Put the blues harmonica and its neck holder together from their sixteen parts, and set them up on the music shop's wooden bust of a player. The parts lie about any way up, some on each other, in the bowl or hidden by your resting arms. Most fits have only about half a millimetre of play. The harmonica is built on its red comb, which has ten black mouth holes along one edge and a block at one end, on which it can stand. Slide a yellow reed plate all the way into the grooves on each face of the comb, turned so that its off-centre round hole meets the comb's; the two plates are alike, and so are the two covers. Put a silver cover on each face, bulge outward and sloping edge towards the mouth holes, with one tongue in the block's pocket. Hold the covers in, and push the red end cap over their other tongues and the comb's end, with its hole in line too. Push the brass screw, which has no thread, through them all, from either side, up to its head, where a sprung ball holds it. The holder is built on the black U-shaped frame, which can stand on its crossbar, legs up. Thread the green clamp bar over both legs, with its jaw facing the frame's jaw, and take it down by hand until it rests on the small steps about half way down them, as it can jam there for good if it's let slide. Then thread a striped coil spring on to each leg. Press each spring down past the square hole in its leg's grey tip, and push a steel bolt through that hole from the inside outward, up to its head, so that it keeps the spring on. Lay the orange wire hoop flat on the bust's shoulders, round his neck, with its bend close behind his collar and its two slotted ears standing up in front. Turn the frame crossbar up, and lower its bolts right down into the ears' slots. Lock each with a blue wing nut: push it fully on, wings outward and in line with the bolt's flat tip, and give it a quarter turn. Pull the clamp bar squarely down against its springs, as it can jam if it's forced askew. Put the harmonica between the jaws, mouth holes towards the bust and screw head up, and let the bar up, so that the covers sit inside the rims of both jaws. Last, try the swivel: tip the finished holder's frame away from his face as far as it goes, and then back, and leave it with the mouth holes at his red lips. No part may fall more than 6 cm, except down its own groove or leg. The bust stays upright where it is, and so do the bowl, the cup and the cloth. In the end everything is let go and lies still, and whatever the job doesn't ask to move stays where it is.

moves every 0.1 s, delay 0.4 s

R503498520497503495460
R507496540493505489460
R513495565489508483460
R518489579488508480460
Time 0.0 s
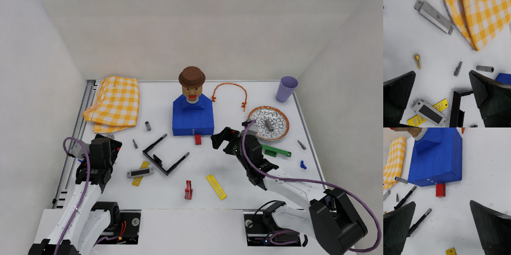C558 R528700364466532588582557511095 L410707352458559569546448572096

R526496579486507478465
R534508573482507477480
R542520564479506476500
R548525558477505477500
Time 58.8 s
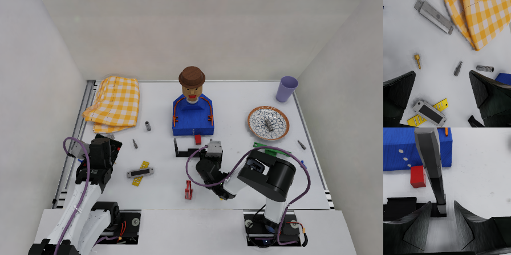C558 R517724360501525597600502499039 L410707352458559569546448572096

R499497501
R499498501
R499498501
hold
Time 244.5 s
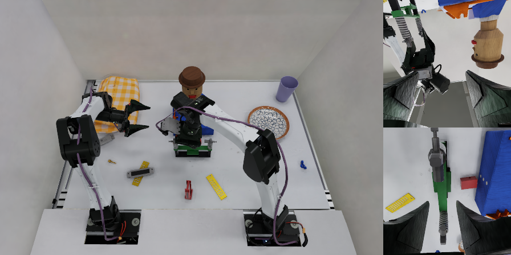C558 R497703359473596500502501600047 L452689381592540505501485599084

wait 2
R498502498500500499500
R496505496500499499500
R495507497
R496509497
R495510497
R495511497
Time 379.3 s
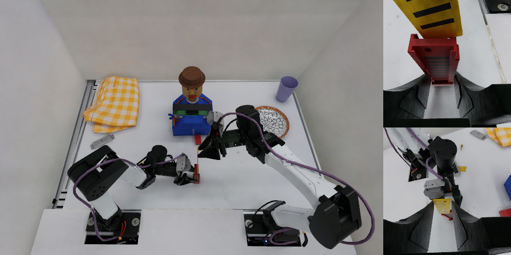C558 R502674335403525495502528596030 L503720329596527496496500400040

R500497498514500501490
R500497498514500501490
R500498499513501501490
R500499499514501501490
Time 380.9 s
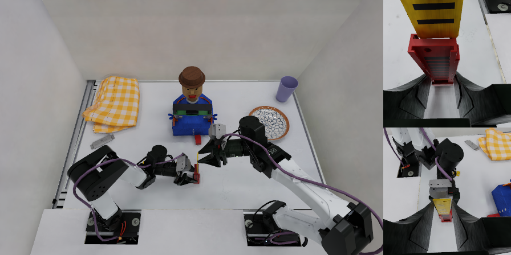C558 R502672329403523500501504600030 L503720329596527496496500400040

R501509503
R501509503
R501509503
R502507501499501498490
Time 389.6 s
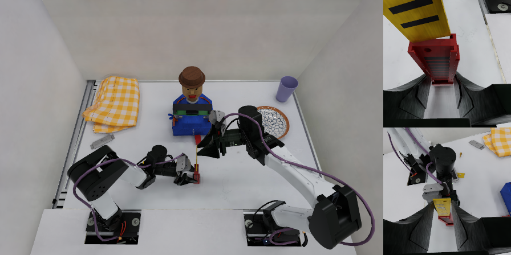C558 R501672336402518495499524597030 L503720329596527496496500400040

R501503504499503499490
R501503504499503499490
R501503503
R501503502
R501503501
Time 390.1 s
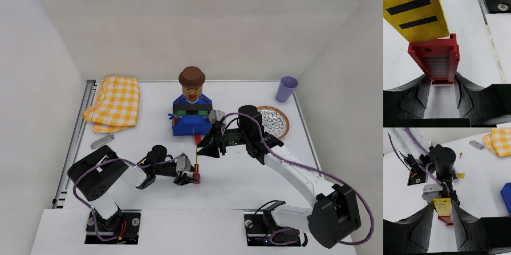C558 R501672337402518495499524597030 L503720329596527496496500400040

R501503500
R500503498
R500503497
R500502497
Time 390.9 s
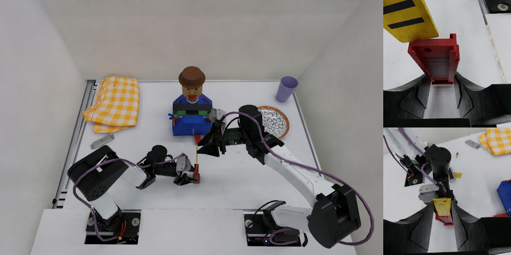C558 R502672338402518498503524597030 L503720329596527496496500400040

R500502497
R501502497
R501502497
R501502497
R500502497
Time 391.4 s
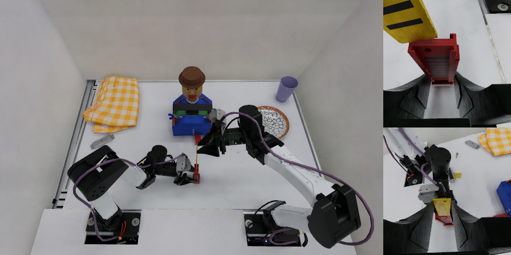C558 R502672339402518499503524597030 L503720329596527496496500400040

R501502498
R501502498
R501498499
R500495499
R502493497
R503492495
R504492492
R504492490
R503493490
R502494492
R501495494
R500492498503499502490
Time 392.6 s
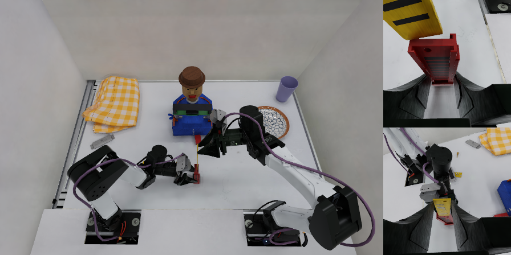C558 R502672337402519498503524597030 L503720329596527496496500400040

R499489500504499502490
R498487501505499503490
R498486502505499503490
R498485502506499503490
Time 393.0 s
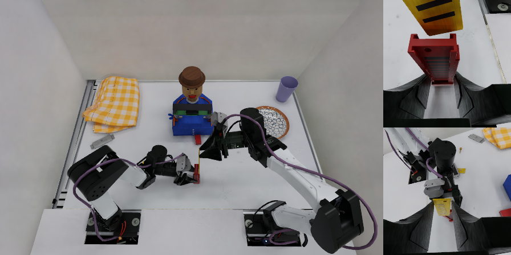C558 R504674335402521497503528596030 L503720329596527496496500400040

R498485502506499503490
R498485502505499503490
R498485502505499503490
R498486502505499503490
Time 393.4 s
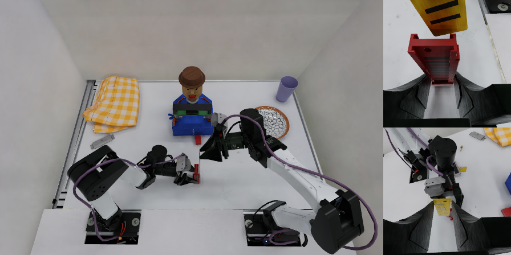C558 R504674334402521497504530595030 L503720329596527496496500400040

R498488503505500503490
R498492502504500502490
R499496502
R499498502
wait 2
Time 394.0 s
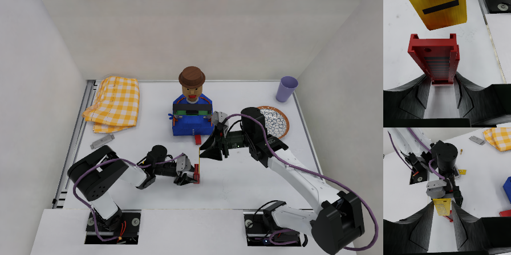C558 R504672334402520497502527596030 L503720329596527496496500400040

hold
hold
hold
hold
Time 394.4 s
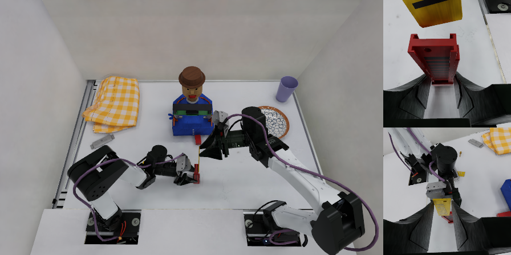C558 R503671335402519497502525597030 L503720329596527496496500400040

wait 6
R499504501
R499505501
R499507501
R500509501
R500510500
R500512500
R499513499
R498514499497500498490
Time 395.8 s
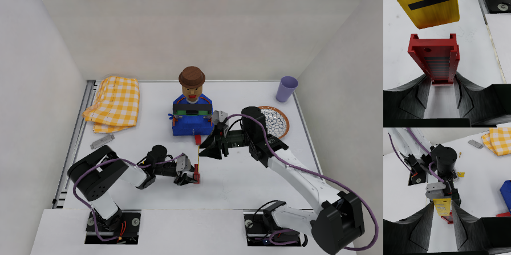C558 R503670335402518497502524597030 L503720329596527496496500400040

R498514498497500498490
R498514499496501498490
R499513501497501498490
R500512503497502498490
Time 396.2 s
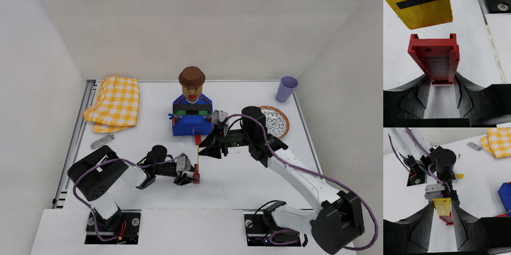C558 R503670336402517497501522598030 L503720329596527496496500400040

R501513504496502498490
R502512505497502498490
R502510506497502498490
R502509506497502499490
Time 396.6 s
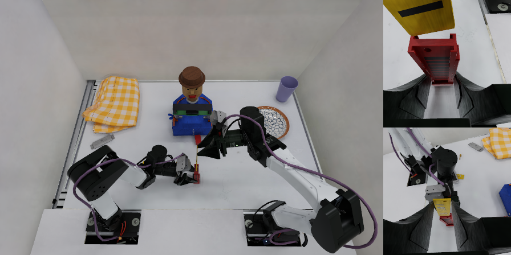C558 R502670335402517496500522598030 L503720329596527496496500400040

R502508507498502499490
R502506507
R503506505
R503506505498502499490
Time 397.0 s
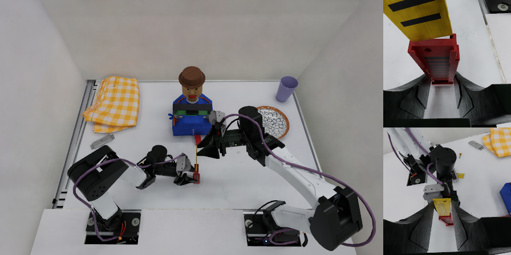C558 R501672336402518496500523597030 L503720329596527496496500400040

R503506504498502499490
R503506504498502499490
R503506504498502499490
R503506504498502499490
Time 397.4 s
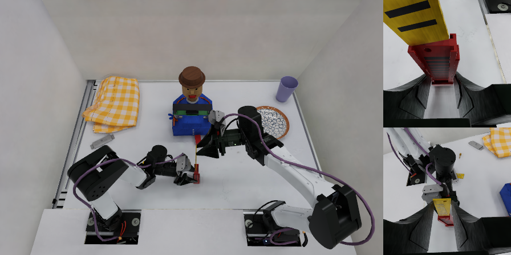C558 R501672337402518496500523597030 L503720329596527496496500400040

R503506503498502498490
R502505501498501498490
R501505499
R501505499
R501505499
R501504499
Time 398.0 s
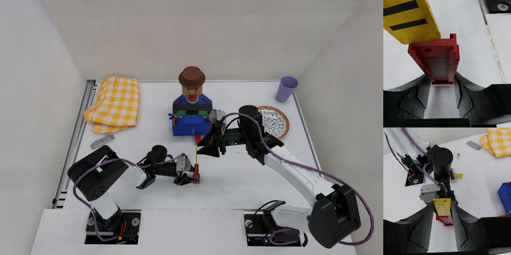C558 R501672338402518497501523597030 L503720329596527496496500400040

R501504499
R501504499
R501504499
R501504498
R500504498
R500504499
R500504499
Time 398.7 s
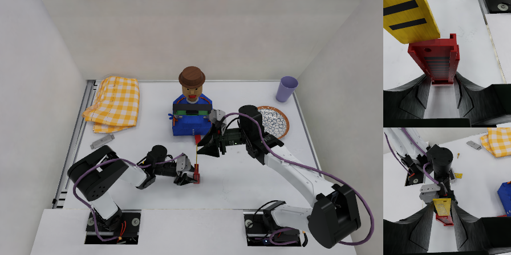C558 R501672338402518497501523597030 L503720329596527496496500400040

R501504499
R500504499
R501501499
R501497499
R501496500
R503496497
R505495495
R505495495
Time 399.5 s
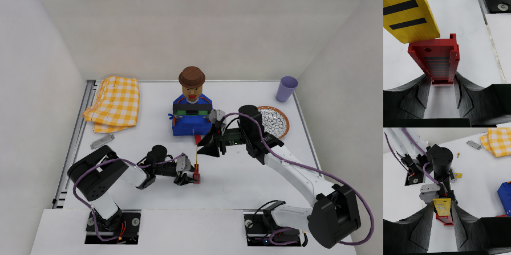C558 R502672338402518497501523597030 L503720329596527496496500400040

R506496493
R507497491
R506497491
R504500489
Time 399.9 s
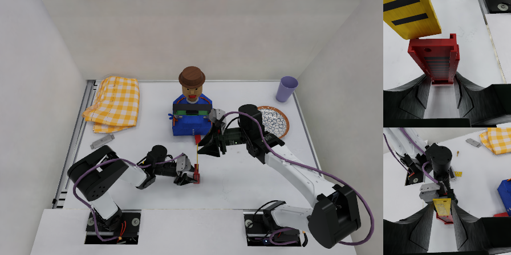C558 R502672338402520498503524597030 L503720329596527496496500400040

R501498491503498504490
R500492495506498505490
R498487498508498506490
R497484500510498507490
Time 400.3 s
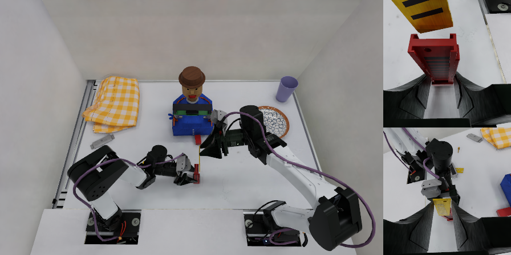C558 R504674336403523498504529596030 L503720329596527496496500400040

R495484500510498507490
R494484501510498507490
R493482502510498507490
R491481502510498508490
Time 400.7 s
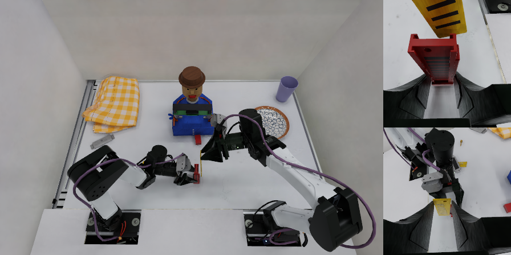C558 R505678335403524497505533594030 L503720329596527496496500400040

R490480502510498508490
R489481501510498508490
R491482502510498507490
R492482502510498507490
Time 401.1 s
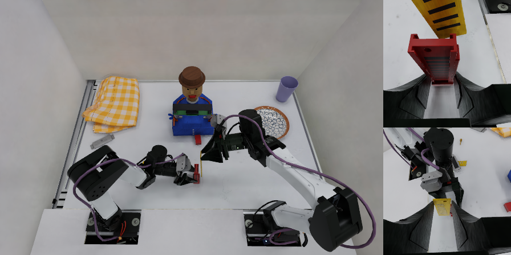C558 R505678335403525497506533594030 L503720329596527496496500400040

R494483502509498507490
R494482502509498507490
R494482501509497507490
R494483501509497507490
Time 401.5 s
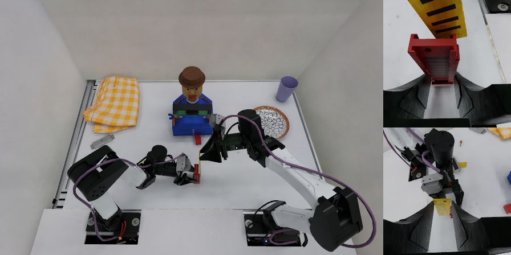C558 R504678334403525497506532594030 L503720329596527496496500400040

R495484501508498507490
R496486501507498506490
R498489500506498505490
R497489501505498504490
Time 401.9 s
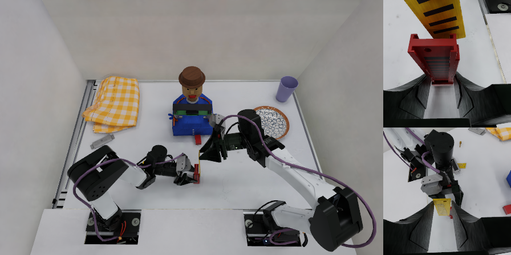C558 R503677335403524498505531595030 L503720329596527496496500400040

R498491501504498503490
R499495501503499502490
R499497501
R500498501
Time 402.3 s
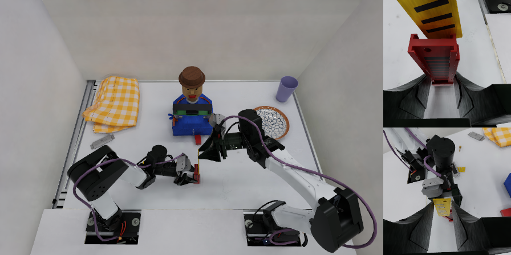C558 R503675335402521498504528596030 L503720329596527496496500400040

hold
R501502500
R501503500
R501503500
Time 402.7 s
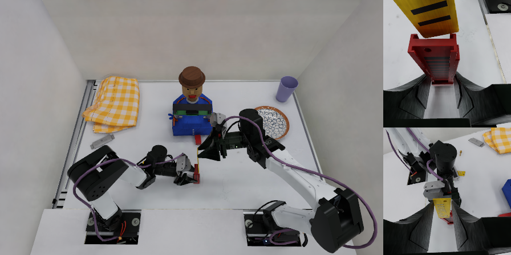C558 R502673335402518497501524597030 L503720329596527496496500400040

R501503500
R501503500
R501503500
R501502500
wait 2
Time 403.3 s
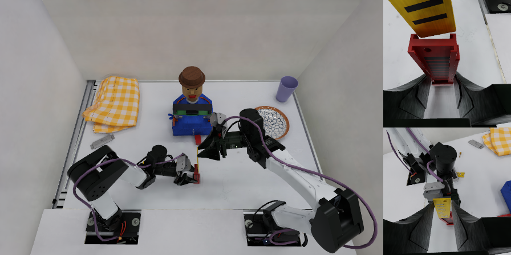C558 R502673335402518497501524597030 L503720329596527496496500400040

hold
hold
hold
R500498503
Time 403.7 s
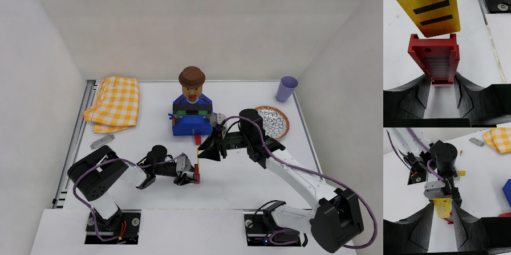C558 R502674335402519496501525597030 L503720329596527496496500400040

R501497505
R500496506
R500496506
R497495505
R496497504
R495498504
R494498504
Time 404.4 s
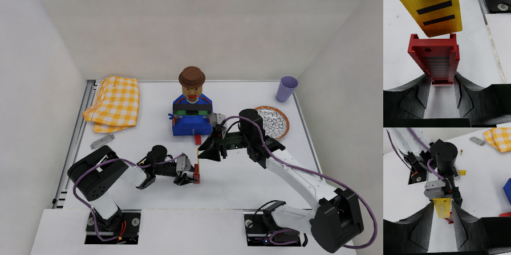C558 R502674335402519496501526597030 L503720329596527496496500400040

R494498504
R494497504
R495497505
R495497505
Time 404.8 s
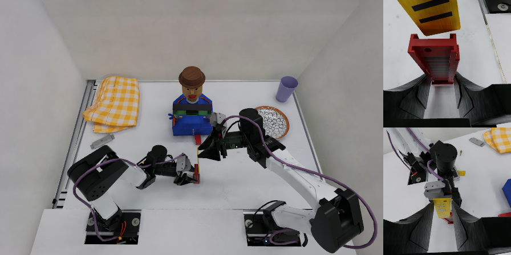C558 R502673335402519497502525597030 L503720329596527496496500400040

R495497505
R495497505
R495497504
R497497504
R498496503
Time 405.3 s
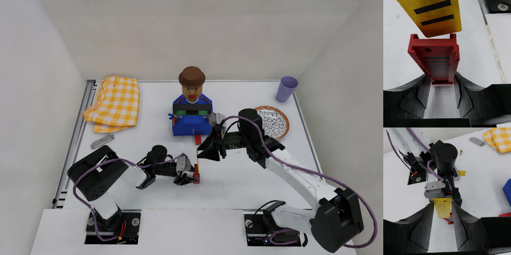C558 R502673335402519497502525597030 L503720329596527496496500400040

R499496503
R499497502
hold
R501502498
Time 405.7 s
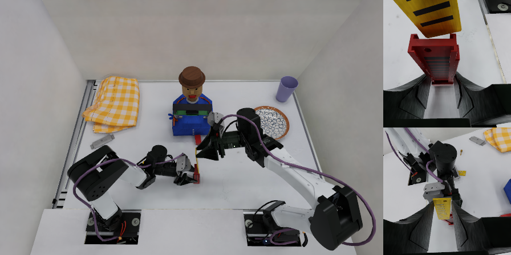C558 R501674335402520497502527596030 L503720329596527496496500400040

R501502498
R501502498
R501502498
R501502498
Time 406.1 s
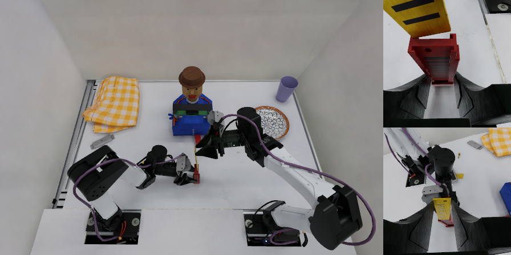C558 R500672336402518498502524597030 L503720329596527496496500400040

R501502498
R501502498
R501502498
R501502498
R501501499
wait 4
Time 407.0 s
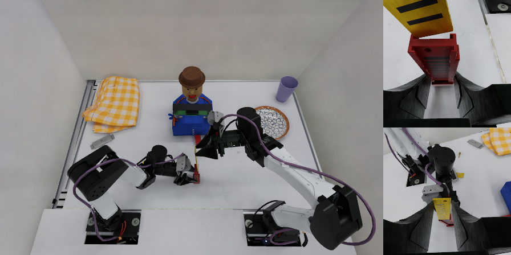C558 R500673336402519497502524597030 L503720329596527496496500400040

R501500498
R501501496
R500501496
R499502496
R498502496
R497502497
R498502498
R499502499
R499502499
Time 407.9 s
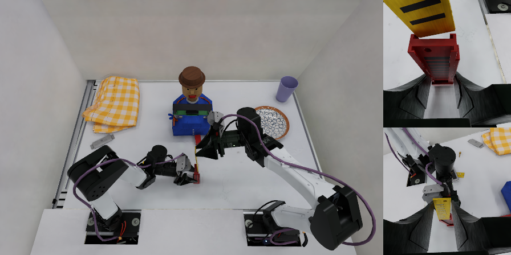C558 R500673336402519497502525597030 L503720329596527496496500400040

R499502499
R499502499
R499502499
R499502499
R499502499
R500502500
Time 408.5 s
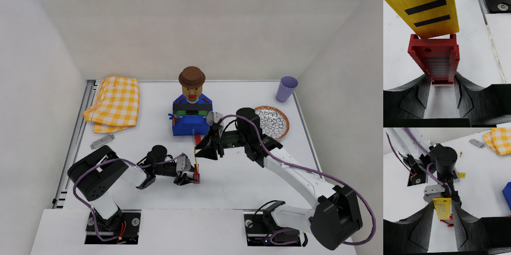C558 R500673335402519497501525597030 L503720329596527496496500400040

hold
hold
hold
hold
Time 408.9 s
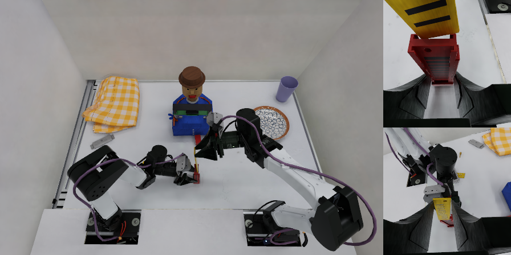C558 R499673335402519497502524597030 L503720329596527496496500400040

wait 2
R501502502
R501502503
R501502504
R501503505
R500503507
R500502507
R500501507
R501499508
R501499507
R501499507
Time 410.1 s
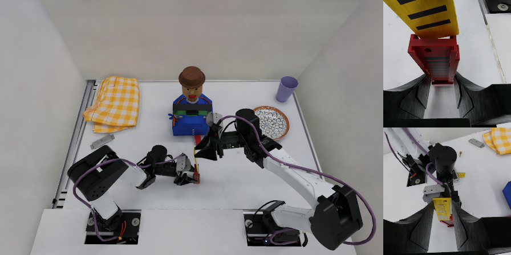C558 R499674335402519497502525597030 L503720329596527496496500400040

R500499507
R500499507
R501499507
R501499507
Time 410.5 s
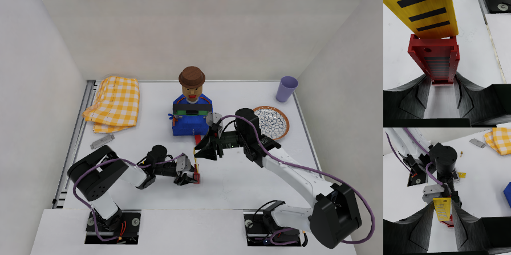C558 R499674335402518496501526597030 L503720329596527496496500400040

R501499506
R501499505
R500498504
R500498503
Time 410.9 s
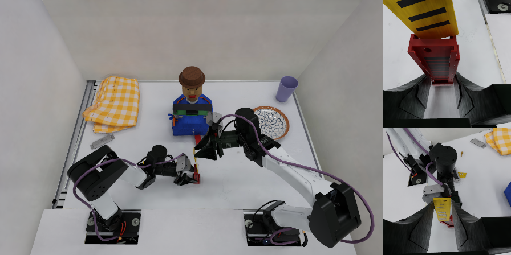C558 R499674336402518495500526596030 L503720329596527496496500400040

R500498502
R501498502
R501498502
R500498502
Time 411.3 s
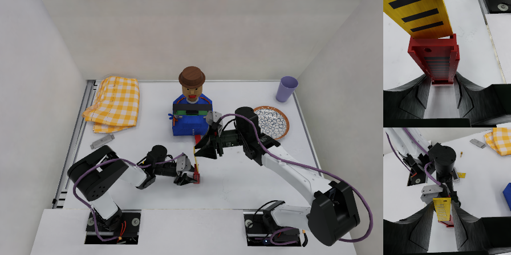C558 R499674336402518495500526597030 L503720329596527496496500400040

R500498502
R500498501
R500498501
R500498501
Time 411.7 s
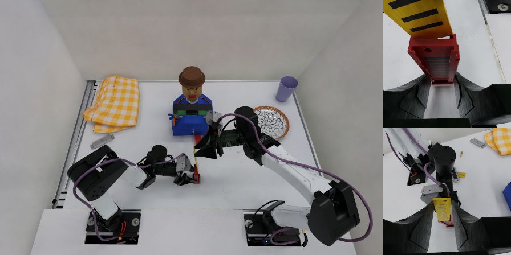C558 R499674336402519495500526597030 L503720329596527496496500400040

hold
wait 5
R500499501503502500490
R499499501504503500490
R499499499506503500490
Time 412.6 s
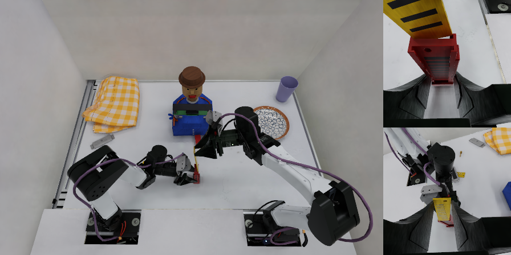C558 R499674337402519496501526597030 L503720329596527496496500400040

R499500497507503500490
R499503495508501500490
R499507492507499500490
R498512483504495499490
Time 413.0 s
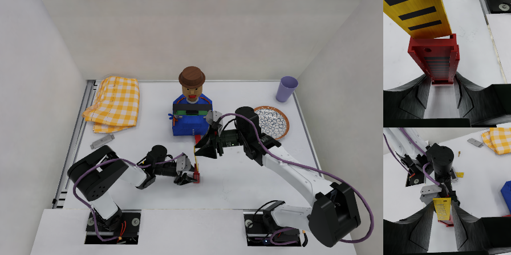C558 R499673337402519498503525597030 L502720330596527497497501400040

R498515480502494499490
R500515478502493499490
R501515478502493499490
R502514478502493499490
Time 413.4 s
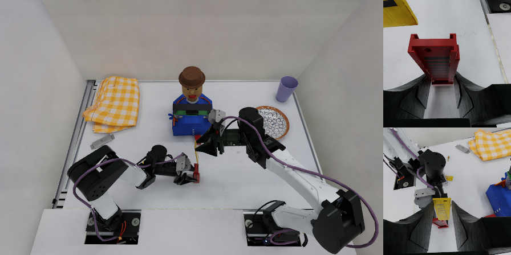C558 R500670340402519508510513599030 L502720330596527497497501400040

R502514478502492499490
R502516478501492499490
R502518477500492498490
R502519476498492498490
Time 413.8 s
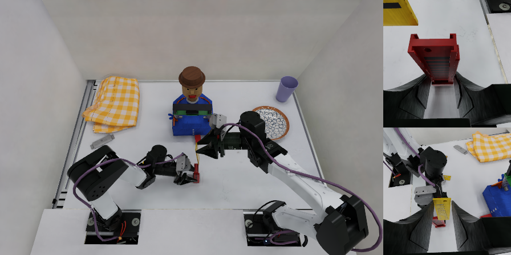C558 R501670338402519509510505599030 L502720330596527497496501400040

R501519476497492498490
R500519478495492498490
R499520481494492498490
R498520483493493497490
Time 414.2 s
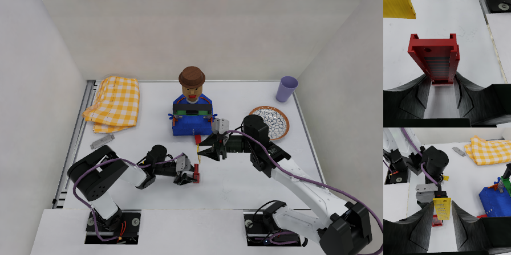C558 R503670336402518510510498600030 L502720330596527496496501400040

R498520483492493497490
R498519483492493497490
R498519483492493498490
R498517484492493498490
